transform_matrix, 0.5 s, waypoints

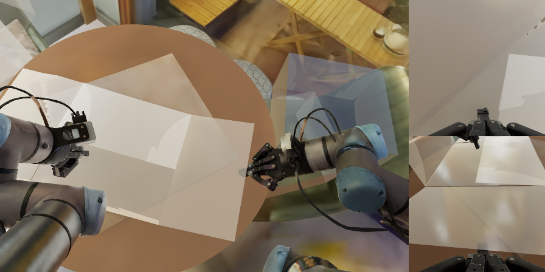R 366 -256 62, 24 64 -73, 87 -47 -12, 0. L 551 116 44, 19 -37 -91, 82 -46 35, 0. Camera 217 52 751, 36 -31 -88, -36 -91 18
right matrix: 0.422 0.874 0.242 0.366 0.612 -0.472 0.635 -0.256 0.669 -0.121 -0.734 0.062; gripper: 0.000
left matrix: 0.545 0.818 0.186 0.551 0.811 -0.457 -0.366 0.116 -0.215 0.350 -0.912 0.044; gripper: 0.000

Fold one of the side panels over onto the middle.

right matrix: 0.426 0.871 0.246 0.375 0.608 -0.477 0.635 -0.245 0.670 -0.121 -0.732 0.101
left matrix: 0.545 0.818 0.186 0.549 0.811 -0.457 -0.366 0.118 -0.215 0.350 -0.912 0.042
